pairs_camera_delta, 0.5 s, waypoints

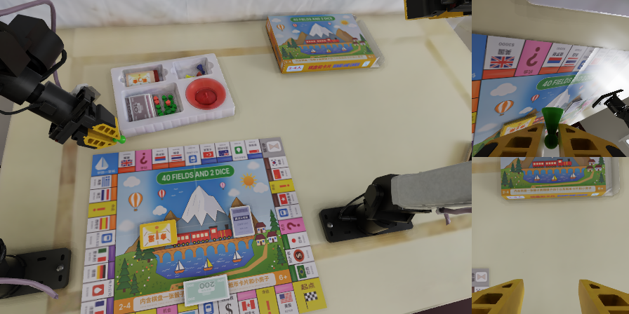R 315 -244 444, -14 -1 99, 98 -10 14, 38. L -239 -39 511, 59 46 67, 72 -67 -17, 8. Camera 558, 10 -45 -89

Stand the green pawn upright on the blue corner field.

R: position x=+0 y=+0 z=+0 grip=-1 | L: position x=-42 y=+10 z=+12 rotation rx=-20.5 ry=-23.3 rz=-31.5 grip=-5
